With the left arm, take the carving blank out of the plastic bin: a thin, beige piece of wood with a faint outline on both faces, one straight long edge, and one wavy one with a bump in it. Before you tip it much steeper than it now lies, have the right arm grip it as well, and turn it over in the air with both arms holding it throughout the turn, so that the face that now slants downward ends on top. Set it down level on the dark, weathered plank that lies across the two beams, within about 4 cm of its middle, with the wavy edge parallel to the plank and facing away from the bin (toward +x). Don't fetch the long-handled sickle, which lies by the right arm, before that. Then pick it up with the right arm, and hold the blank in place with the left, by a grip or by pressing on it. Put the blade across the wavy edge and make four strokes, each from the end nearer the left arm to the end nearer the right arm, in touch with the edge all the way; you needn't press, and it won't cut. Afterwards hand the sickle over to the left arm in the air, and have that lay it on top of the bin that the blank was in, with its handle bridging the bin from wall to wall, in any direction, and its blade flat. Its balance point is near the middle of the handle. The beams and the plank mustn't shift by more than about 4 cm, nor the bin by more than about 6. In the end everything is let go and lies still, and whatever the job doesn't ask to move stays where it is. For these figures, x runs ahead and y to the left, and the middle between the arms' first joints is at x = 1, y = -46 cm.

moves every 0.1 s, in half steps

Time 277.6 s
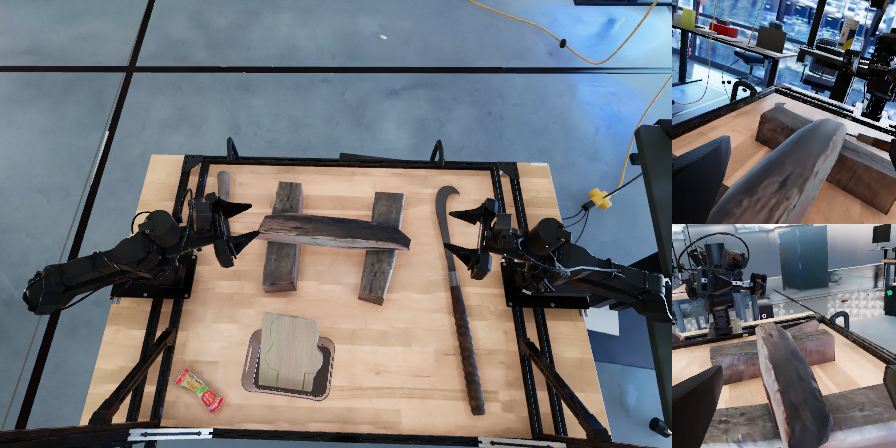C565 R564701339404502528528509596080 L456702347594503534533477409080

L503500495497502503470
L503500491495506506470
L506500479490512509481
L510498470485516513500
L512500459480520517500
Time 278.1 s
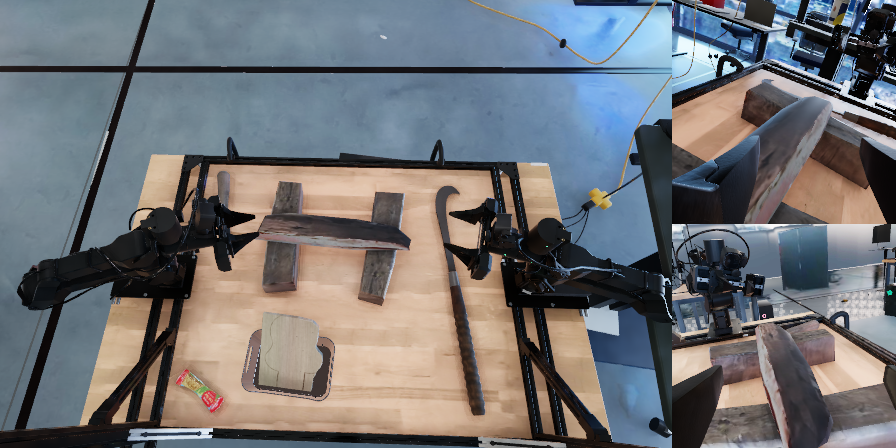C565 R564701339404502528528509596080 L457704342596514525529472408050

L513502454479524519500
L515504452478524517500
L514508450476526518500
L513510448476524518500
L513510448476526516500
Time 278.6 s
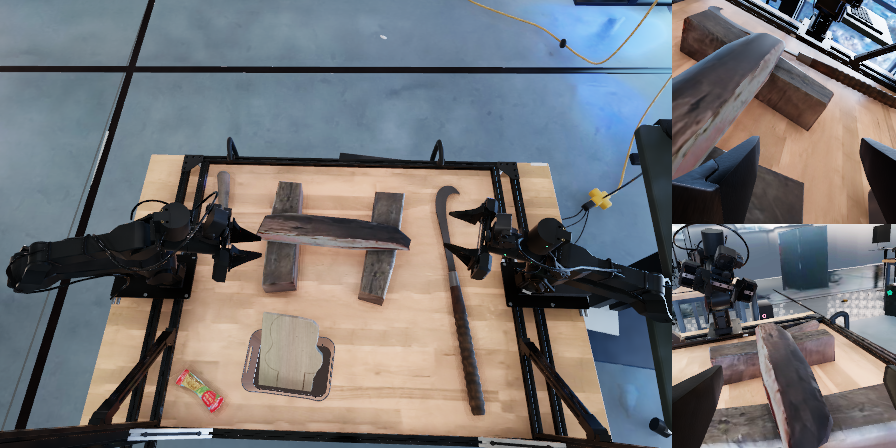C565 R564701339404502528528509596080 L460707330594534500515457411050

L513512446477526515500
L511514447477526515500
L510516443476526518500
L510520445476526518500
L510520445476526518500
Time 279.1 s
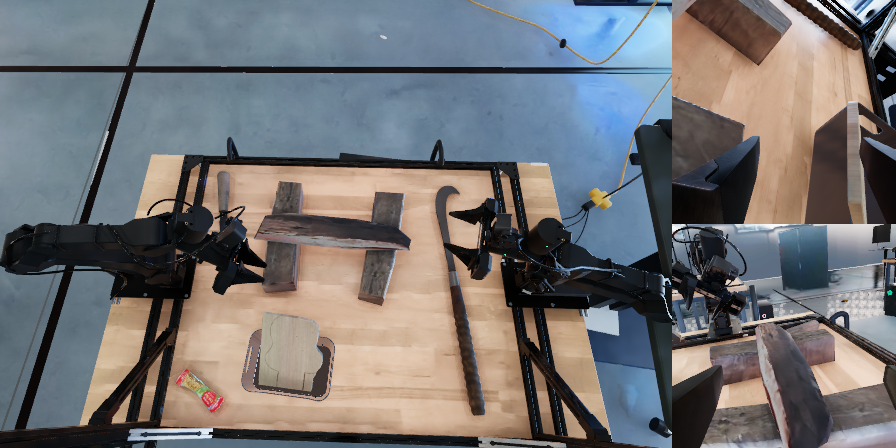C565 R564701339404502528528509596080 L462714316584547471506440420050

L510516451477522515500
L508508464484516509500
L506506473488514508500
L505506475490512507500
L505504475491510505500
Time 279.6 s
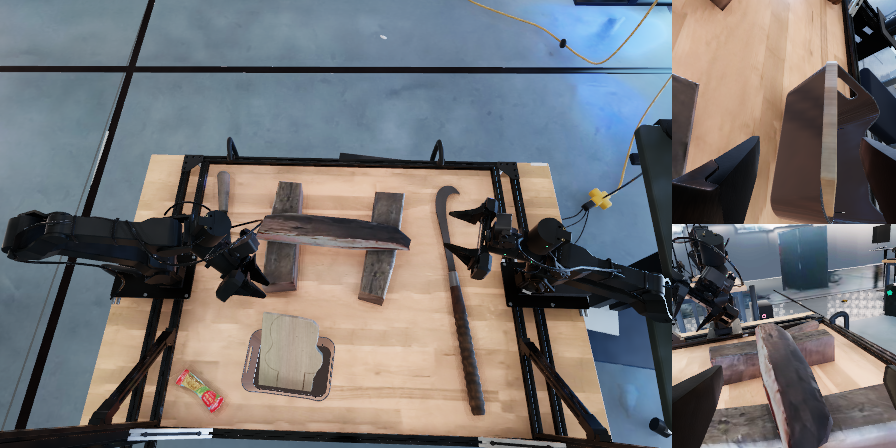C565 R564701339404502528528509596080 L463718308574550455503431428050

L506502479491508505500
L504500486493506504500
L503498491495506504500
L505498490496506501500
L505498490496504501500
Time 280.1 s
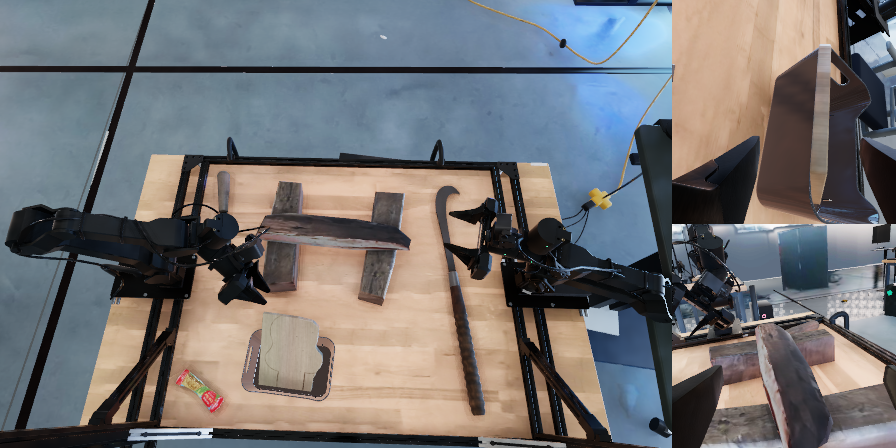C565 R564701339404502528528509596080 L463719304569551449502427431050

L505498490496504501500
L503498491496504501500
L504496493496504501500
L505496496
L504494499
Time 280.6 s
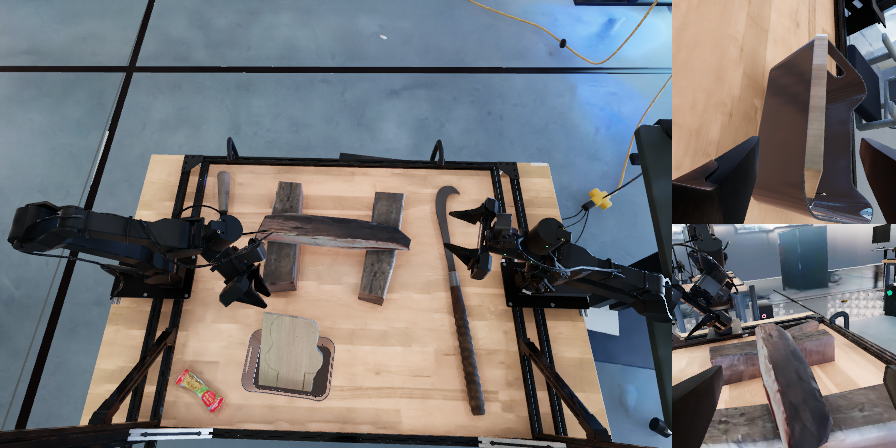C565 R564701339404502528528509596080 L463720303566551445502426433050

L504494499
L504494499
L504494501
L502496501
hold
hold
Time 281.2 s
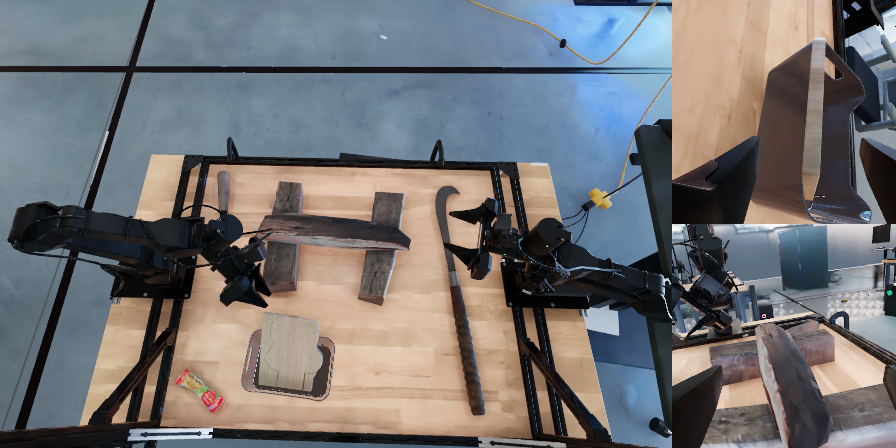C565 R564701339404502528528509596080 L464719303567551445502426433050

hold
L503502495499500498492
L503506491499500498492
L505514482500500500495
R499500498 L506518477
R492498494495496497466 L506522471498500501491
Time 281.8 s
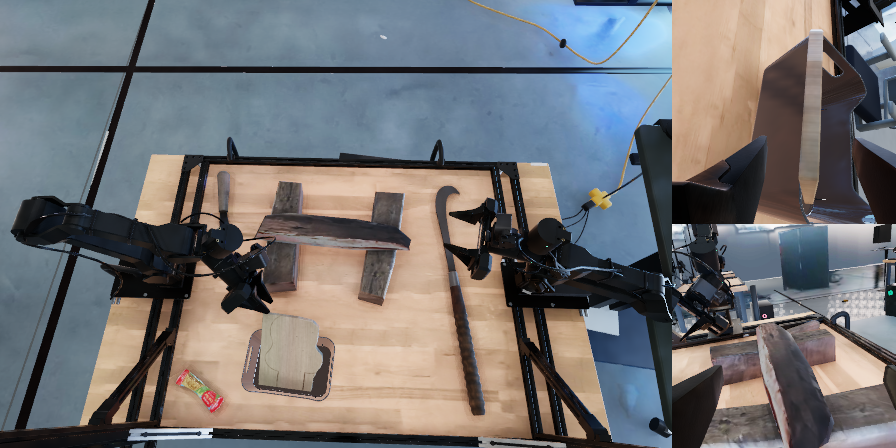C565 R564701339404503527528509596074 L465722299567550445501426433041

R484496488490492495466 L507524469498500501492
R473492481483488493478 L506520471498500501495
R464490471480482489500 L506516477
R456486465475478487500 L504512486500500500465
R451484463473478485500 L501510491500500500466
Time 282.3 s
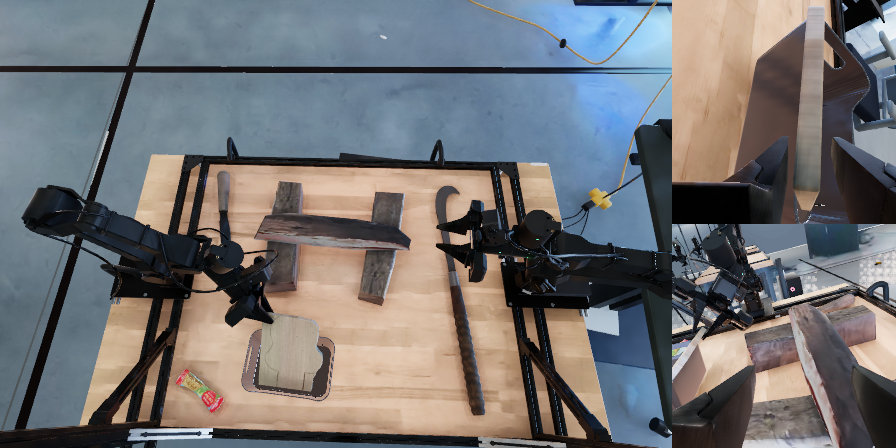C565 R556699333402515513516523596047 L466726293567549445500425434017

R446488460472476483500 L501506496501500502479
R442492459472478483500 L499504498501500502488
R439494458472476483500 L498504501501500502488
R439494456471476482500 L498504501501498502488
R439494458471478482500 L501494504
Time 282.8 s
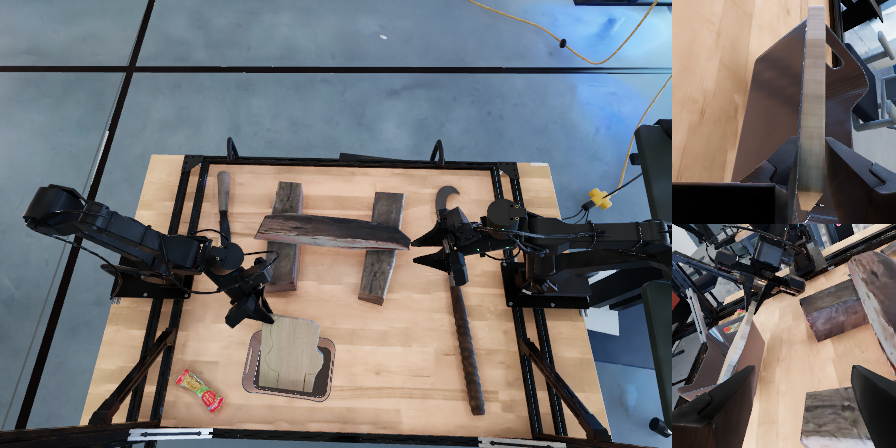C565 R541698323406532488504545589047 L467725292567549445501425434012

R439494456471478482500 L500486506498500501490
R463498474484486490500 L501488504
R464498471484486490500 L502470508495498497490
R452498465476482484500 L506450513491496497490
R463494474482486489500 L505462511493496498490
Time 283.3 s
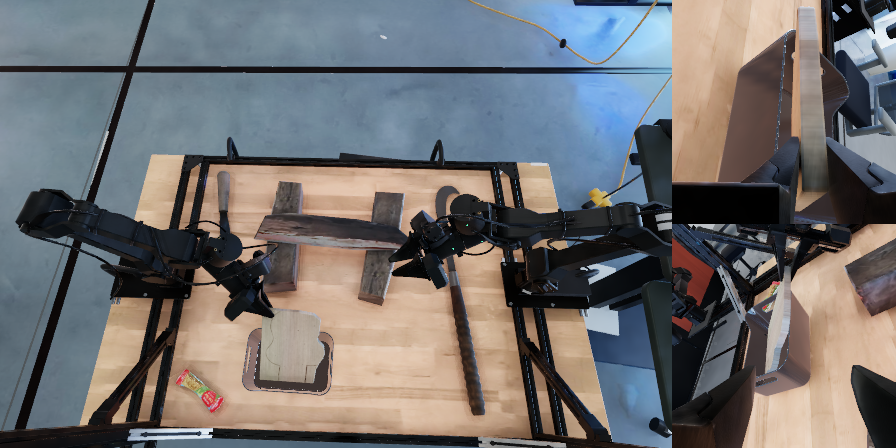C565 R530697314413538468499562579047 L467719295568547444502423436011

R467498474483486491500 L506458513491496497490
R457498469481484487500 L507440517486496494490
R463494474482486489500 L507446517488496495490
R464494471482486489500 L506448519489496497490
R457496467479484486500 L508440527486496496490
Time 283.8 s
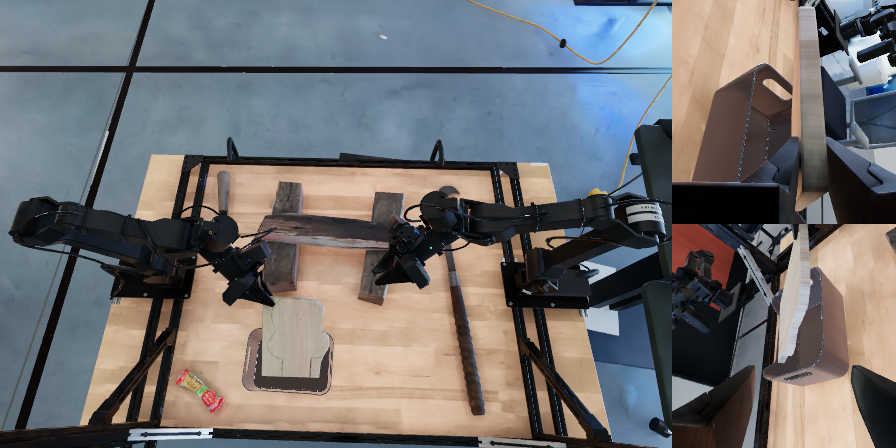C565 R521696308422541453497573568047 L469707299572540443502417444011

R462494472482486489500 L509450522488496495490
R470496476484488490500 L507458517491498497490
R470496478485488492500 L505460517493500498490
R470496476485488492500 L506458519
R478498482488492493500 L505468515498498499490
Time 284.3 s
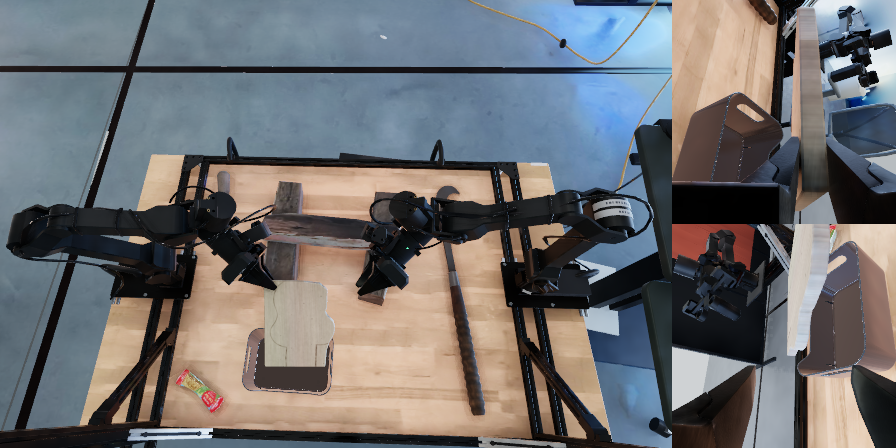C565 R513696302431539440498583556047 L471697304574534442501413451011

R481498485492494494500 L503476510
R484500490494494494500 L502480508
R486498490494494495500 L504480507
R491498490495496497500 L504486505
R491498492496496499500 L504488505
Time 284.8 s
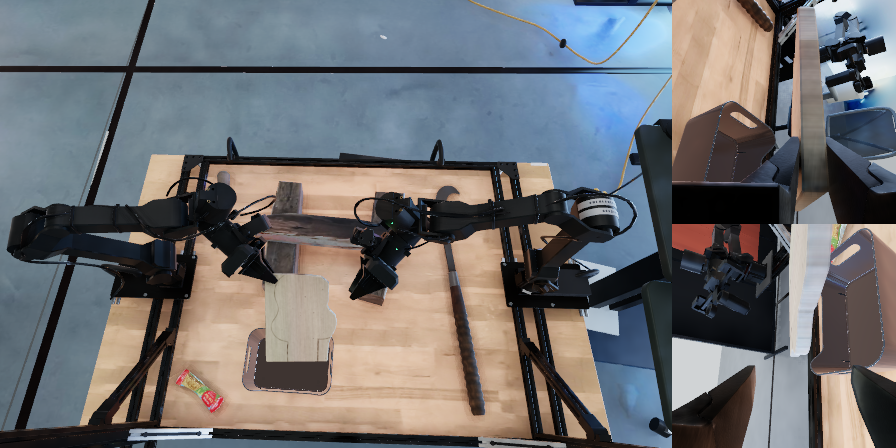C565 R509695299435538435499586551047 L472692306574534442502413451011

R492500494496496499500 L501488504
R492500494497496497500 L501488502
R492500494 L501490504
R494498495498498499500 L501490504
R497498497 L501492502
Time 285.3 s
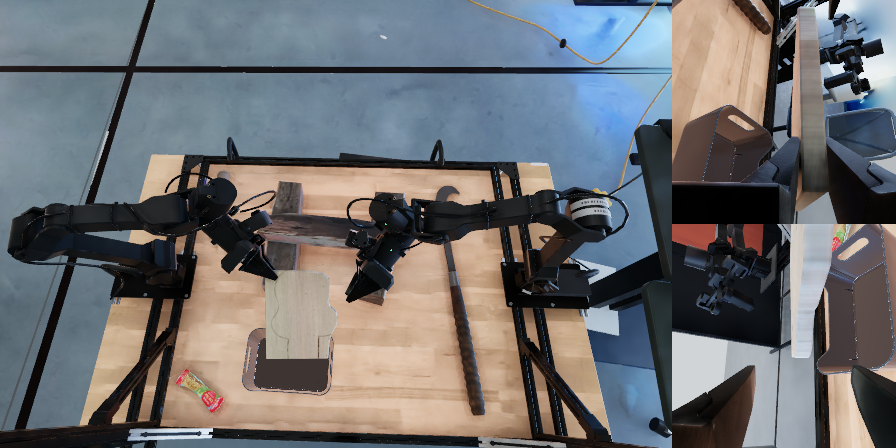C565 R508695298437537432499587549047 L473690307574534442502413451011

hold
hold
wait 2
R493506492500500500495
R485508486501500502495
R478514477
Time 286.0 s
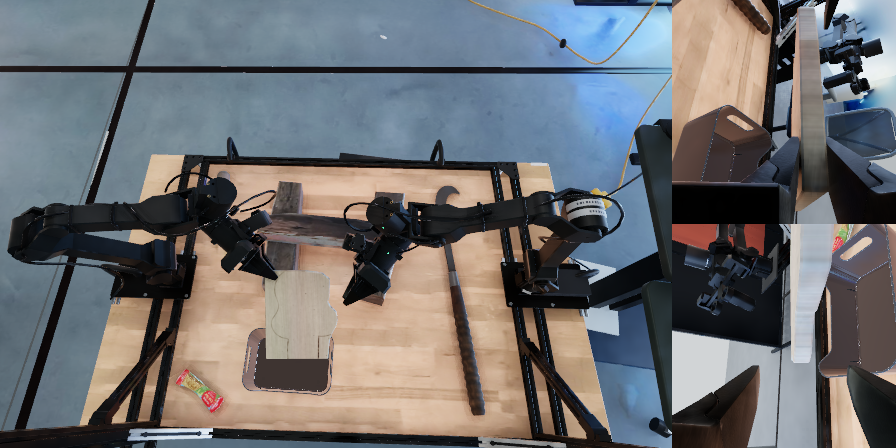C565 R506697296437537432498587549043 L473690307574534442502413451011

R475516474
R478514477501502502500
R484510482
R485506486
R487506485
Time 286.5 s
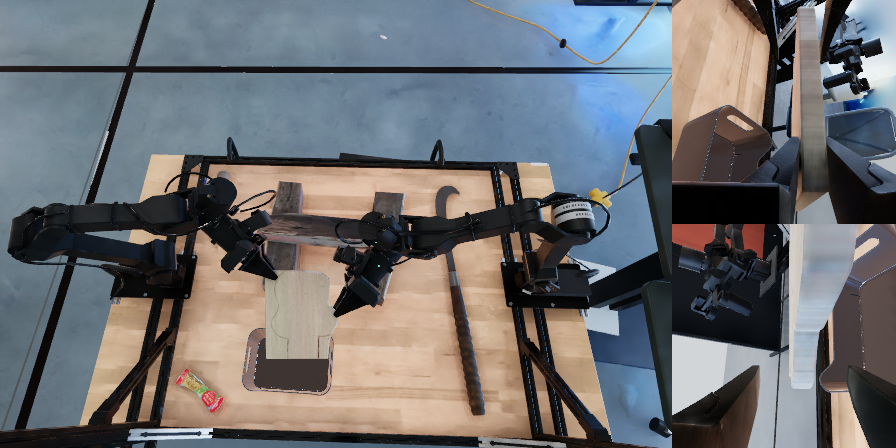C565 R501700291436537433498587550043 L473690307574533442501413451011

R488504489
R494504494
R494502494
R494504494
R494504494
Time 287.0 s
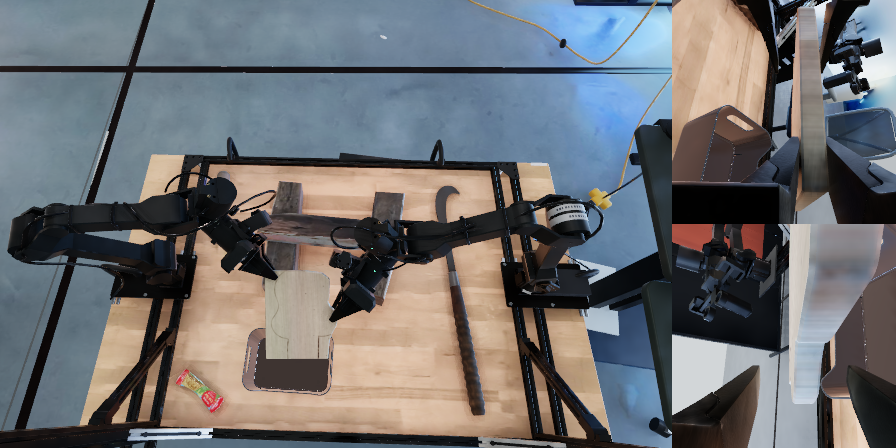C565 R499701289436537433498587550043 L473690307574533442501413451011

R494504494
R493504492
R496502495
hold
R500498500500500500460
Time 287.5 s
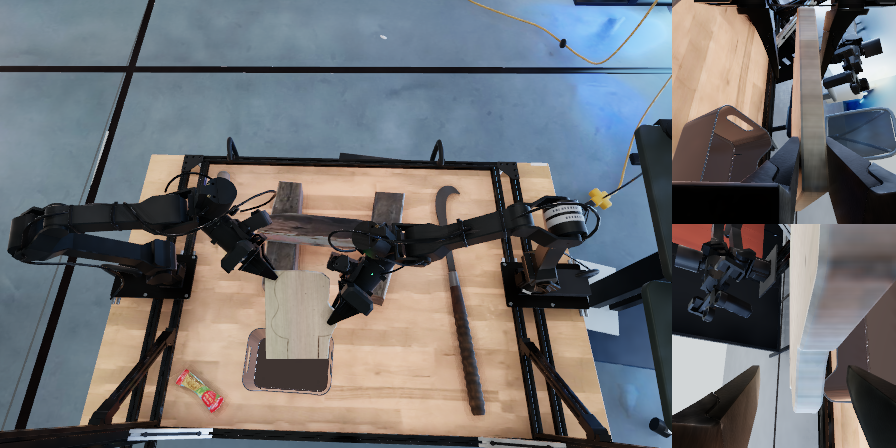C565 R498701288436537433498587550036 L473690307574533442501413451011

R500500500500500500460
R502498499500500500472
R500500500500500500490
R500502500500500500490
R502498499500500500490
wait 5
R503500510509500501490 L504494505508500500490
R503502518519500500490 L505490511516500499490
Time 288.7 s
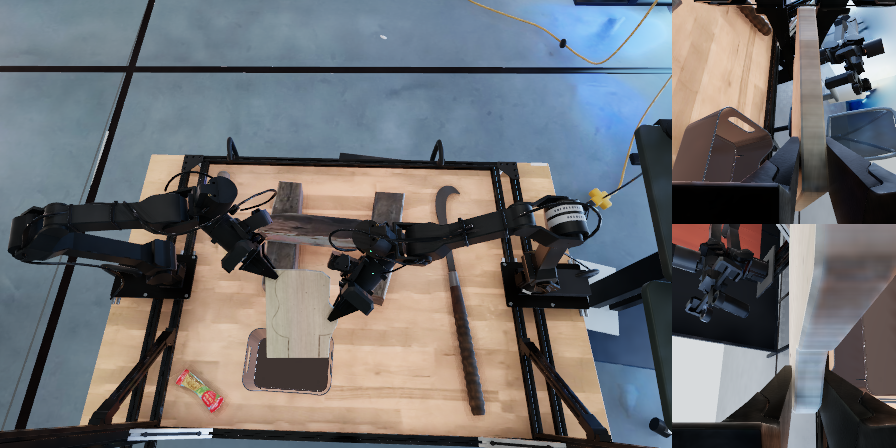C565 R499701289436539434498585553011 L473689308574535443501414448011

R508502533530500501490 L508484519529498499490
R510504541538502501490 L511480522536498502490
R511504545542502502490 L512478526540498502490
R510502547542502502490 L511480524540500500490
R511504549540502500490 L511482524540498500490
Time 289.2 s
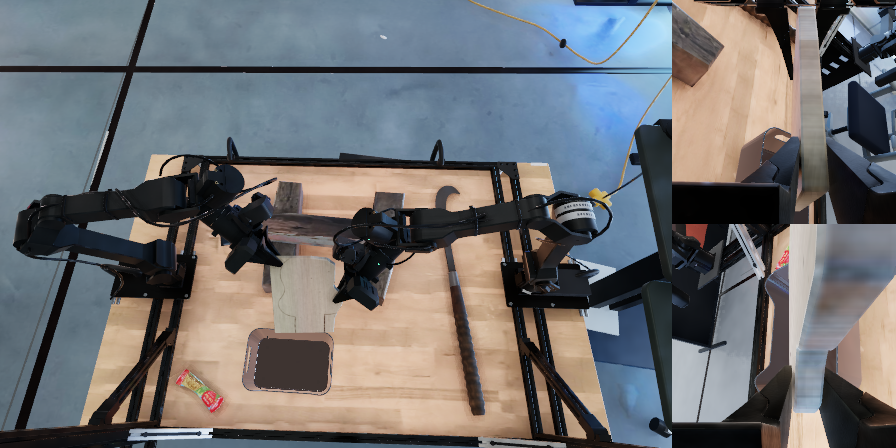C565 R501702300436558450497564577011 L476685314574552458502435424011

R510500547540502500490 L511482522540498502490
R511500549542502502490 L512482519540500502490
R511500549542502502490 L513484521540500500490
R511502551540502500490 L511488522540498500490
R511500551540502500490 L510488520540498502490
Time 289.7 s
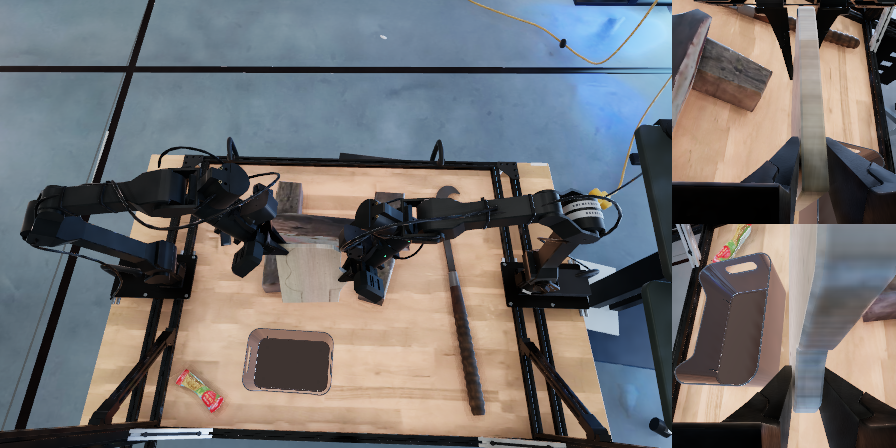C565 R504702312435571473497533594011 L479681319573564479503466406011

R509498551542502502490 L512490519540498502490
R512496553542502502490 L511490522540498500490
R512496555540502500490 L511494522540498500490
R512496553540502500490 L511494522540498502490
R511494551542502500490 L511496522540498502490
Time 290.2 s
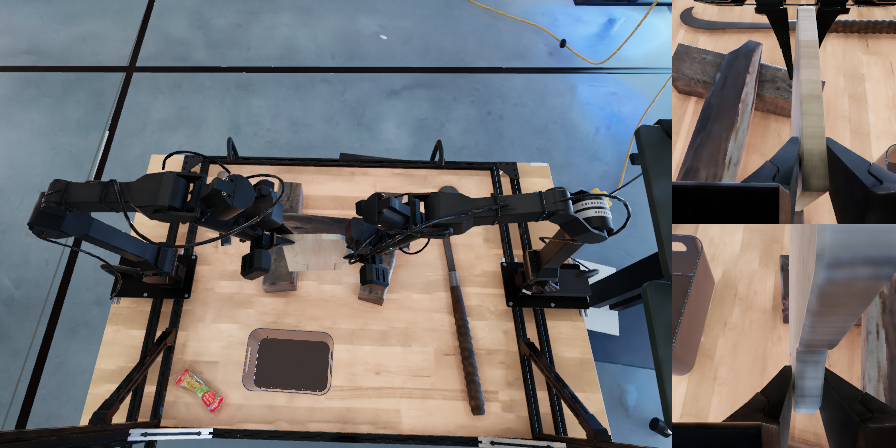C565 R507701324434575499496498600011 L482678324573568502503500400011

R511494551542504500490 L510498520540498502490
R512492553540504502490 L512498519540498502490
R512494553540502500490 L511502522540498502490
R511492551540502500490 L511502524540498502490
R511490551542502502490 L511504522540498502490
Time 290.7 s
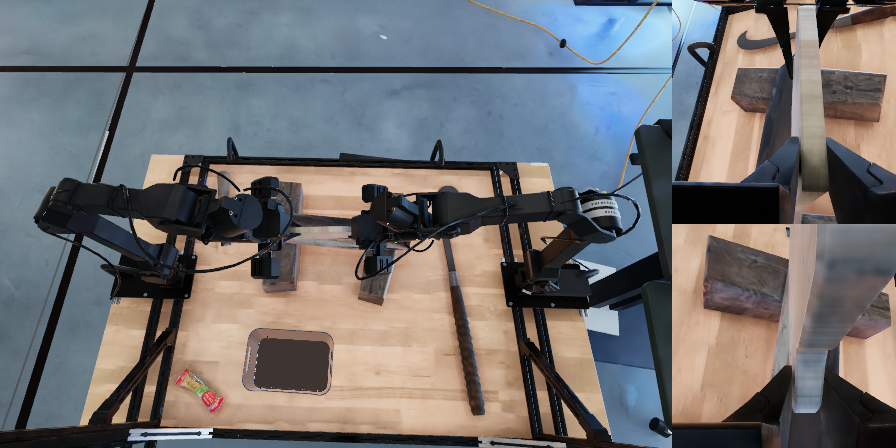C565 R509699337433570525497464593011 L484678329572565526503535406011

R513490550542502500490 L511506522540498502490
R513490550542502500490 L511508524540498502490
R513488548540502500490 L511510524540498502490
R513488548540502502490 L511510524540498502490
R513488548542502500490 L511512524540498502490
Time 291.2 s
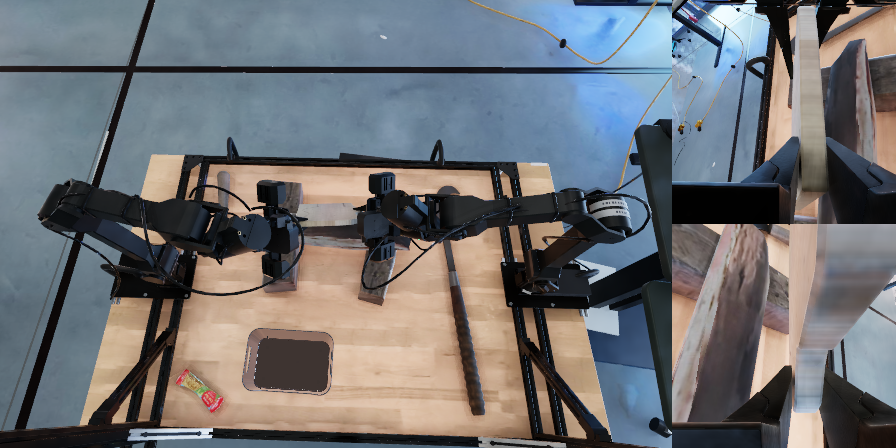C565 R512697349432557547497434575011 L488680334571552547502565424011

R512486546542504500490 L511512524542498502490
R511484545540504502490 L509512524542498502490
R513488544540502500490 L510514526540498502490
R513486544542502500490 L513516528540498502490
R513484542540502500490 L513516528540498502490
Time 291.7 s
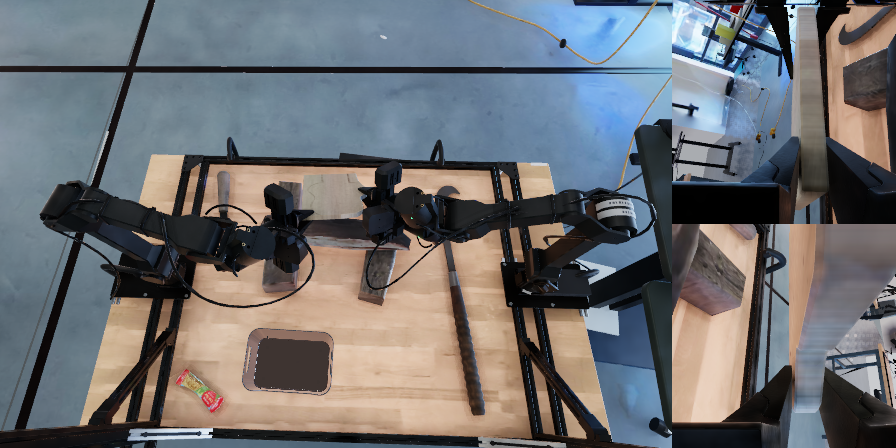C565 R515694360432536564498412547011 L491683341571533563502588452011

R512486538540502500490 L510516526540498502490
R511486536538502501490 L510516526539498503490
R510488534536502502490 L510518526536500502490
R509490529532500501490 L509516522532500501490
R505494517521500500490 L505512517521498502490
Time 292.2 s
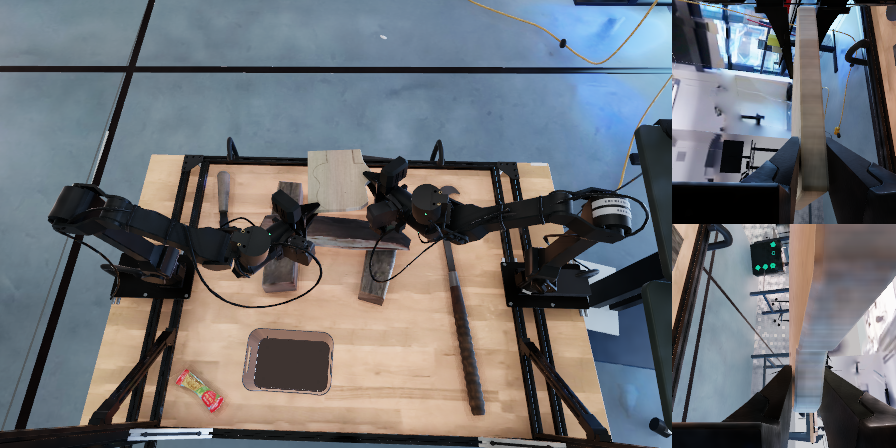C565 R518691369432515572498402519011 L493686347570513570501598480011

R504494513517500501490 L503508511518498503490
R503496511515500502490 L503508511515500502490
R503496511515500500490 L503510511515500502490
R503496510512500498490 L503508511513500502490
R502498506508500500490 L502506506507500502490
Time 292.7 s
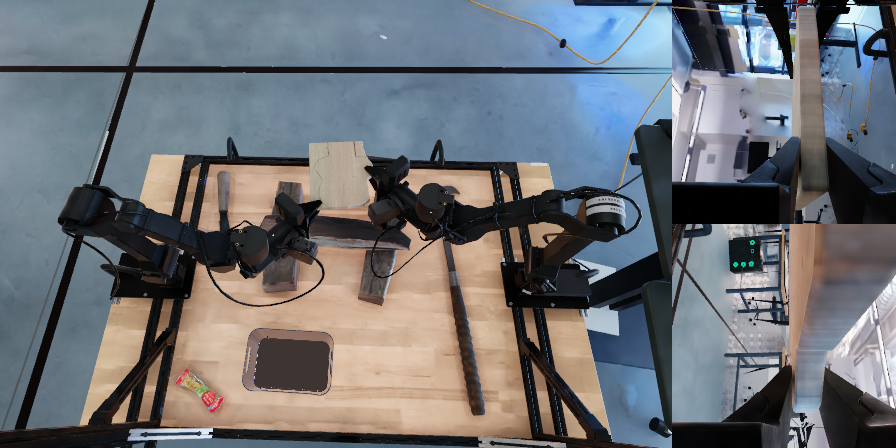C565 R519690372432506573499400507011 L494688349570506571500600492011

R502498506508500500490 L500506506507498502490
R499500504508500500490 L502508506509500501490
R500496508511500501490 L502508508511500501490
R502496506509500501490 L502506508511500501490
L501504504
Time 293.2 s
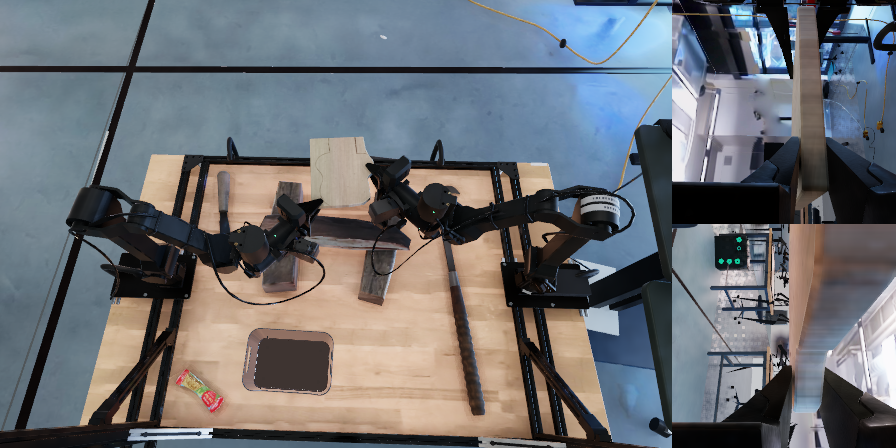C565 R519689373432501573499400500011 L494689351570501571500600499011

hold
hold
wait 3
L500502500500500500530
L500500500500500500530
L500502500500500500524
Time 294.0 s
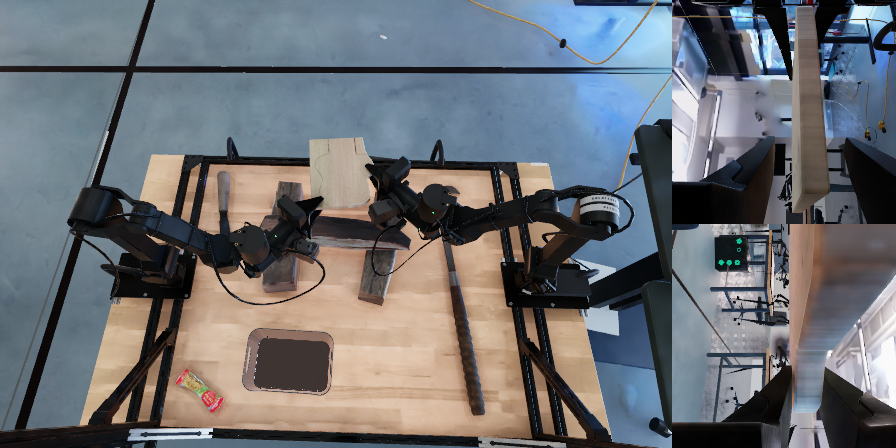C565 R519689373432501573499400500011 L495689351570501571499600500037

L500502500500500500505
hold
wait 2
L498500499
L497500497
R498502501 L488500487
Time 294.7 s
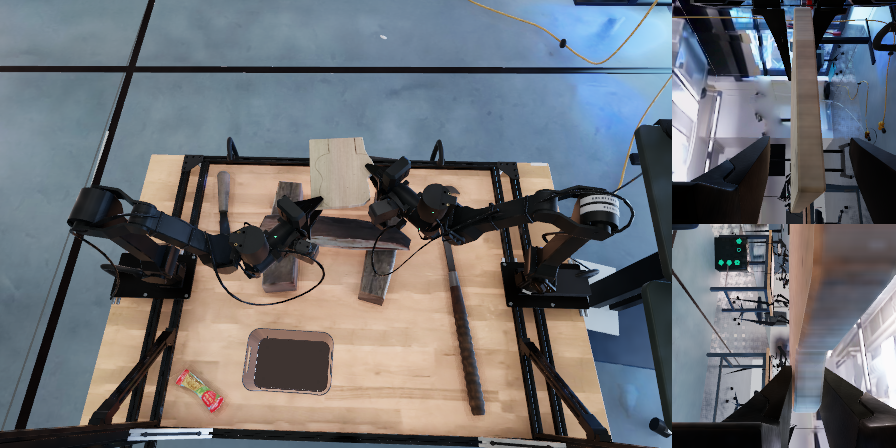C565 R519689373432501573499400500011 L494689350571501571499600500039

L479502479
R494502500500492500490 L468504472496500499500
R489504497501484498490 L463502467491500499500
R482508495501474498490 L462502470482500497500
R477510494503468497490 L464504478475500495500
